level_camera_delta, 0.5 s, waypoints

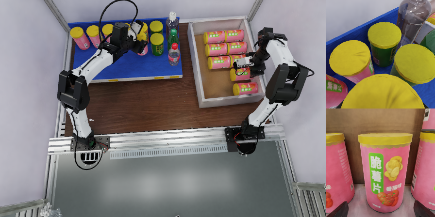R 450 935 535, 0 100 0, -8 0 100, 81. L -126 846 663, 48 57 67, 81 1 -59, 68. Camera 1031, -1 95 32, 100 1 0

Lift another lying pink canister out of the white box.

R498559506511500501499 L505536512500500500490
